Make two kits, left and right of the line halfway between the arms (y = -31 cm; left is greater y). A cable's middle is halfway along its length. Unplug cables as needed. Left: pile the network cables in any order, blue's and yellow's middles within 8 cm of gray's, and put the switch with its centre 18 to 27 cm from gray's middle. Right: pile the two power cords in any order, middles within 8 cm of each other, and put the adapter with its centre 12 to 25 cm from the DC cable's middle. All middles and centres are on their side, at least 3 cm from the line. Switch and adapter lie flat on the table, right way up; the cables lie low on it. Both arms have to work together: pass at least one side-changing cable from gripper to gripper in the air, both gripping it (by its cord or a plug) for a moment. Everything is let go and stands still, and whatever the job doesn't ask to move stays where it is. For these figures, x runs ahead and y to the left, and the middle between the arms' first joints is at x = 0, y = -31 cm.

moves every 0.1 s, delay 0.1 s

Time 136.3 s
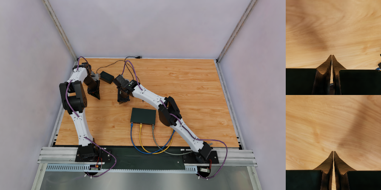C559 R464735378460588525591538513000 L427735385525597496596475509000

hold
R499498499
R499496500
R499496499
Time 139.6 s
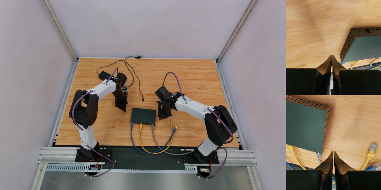C559 R530730347477596515597523505000 L475731360523597493597477505000

R502495501503498505500 L509495495503498498500
R499493502503498505500 L508495496504498498500
R497492502503497505500 L506494497504498498500
R497492503503497505500 L506494498504498498500
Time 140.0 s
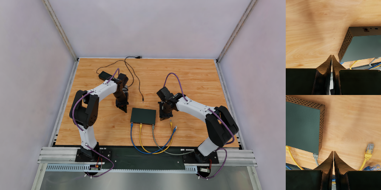C559 R532731347476596515597523505000 L476731359523597493597477506000

R497492502503497504500 L505494499503498498500
R498492502503498504500 L505495498503498498500
R498492502503498504500 L505495498503499498500
R498492502503498504500 L505495498503499498500
R498492502503498504500 L505495498503499498500
R498492502503498504500 L505495498503499498500
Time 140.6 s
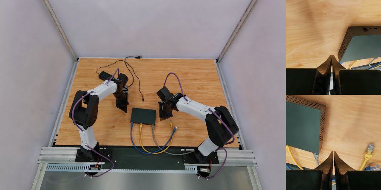C559 R531731347476596515597524505000 L476731359523597493597477506000

R498493502503498504500 L505495498503499498500
R498495502502498503500 L505495498503499498500
R499499501 L504496499
L502499500
